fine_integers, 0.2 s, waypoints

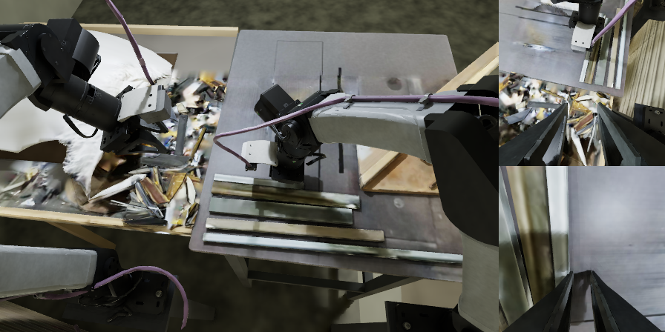R 285 14 15, 7 20 -98, 100 1 7, 22. L 247 235 188, 11 -56 -82, -98 -20 0, 39. Camera -29 12 619, 47 11 -87, 12 -99 -6
28525,1427,1485,-21300,-21607,-2899,2193,24741,23540,18752,20801,-16905,6514,3934

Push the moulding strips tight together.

26886,837,2097,-21331,-21584,-2227,2162,24719,23539,18724,20809,-16906,6505,3866
